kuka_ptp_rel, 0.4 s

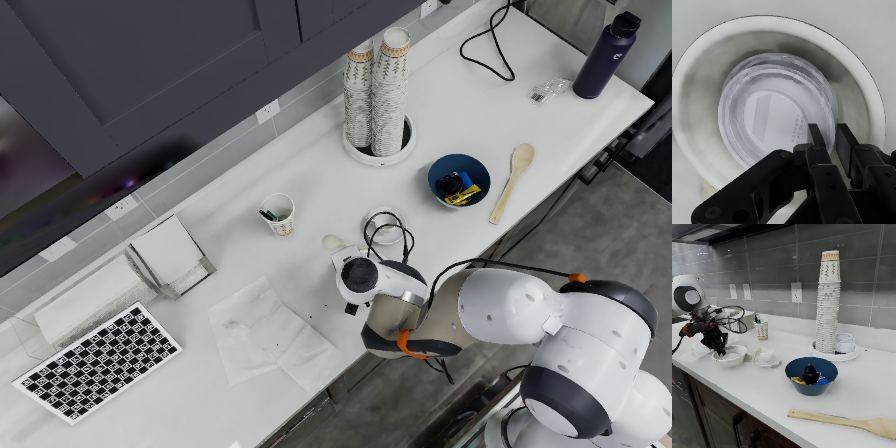R joints 5 3 6 -143 -24 154 2, 497 75 50, 17 -14 -97, -48 85 -21, 15. Camera 202 323 1241, 36 -25 -90, -63 -77 -5

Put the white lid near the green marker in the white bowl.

PTP_REL {A1 -0.22, A2 -0.08, A3 0.19, A4 -0.20, A5 -0.49, A6 0.24, A7 0.09}
GRIP(11.6)
